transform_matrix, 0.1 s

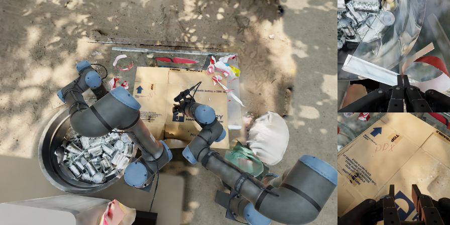R 419 209 199, 33 47 -82, 82 -57 0, 27. L 331 621 36, -38 -43 -82, 76 -65 -1, 3. Camera 53 148 1246, 28 9 -96, 29 -96 0
right matrix: 0.463 0.824 0.325 0.419 0.679 -0.566 0.468 0.209 0.570 0.004 -0.822 0.199; gripper: 0.027
left matrix: 0.529 0.758 -0.381 0.331 0.622 -0.652 -0.434 0.621 -0.578 -0.008 -0.816 0.036; gripper: 0.003

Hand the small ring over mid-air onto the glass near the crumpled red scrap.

right matrix: 0.464 0.824 0.325 0.419 0.678 -0.567 0.468 0.209 0.570 0.004 -0.822 0.199; gripper: 0.028
left matrix: 0.529 0.758 -0.381 0.331 0.623 -0.652 -0.433 0.621 -0.576 -0.008 -0.817 0.025; gripper: 0.000
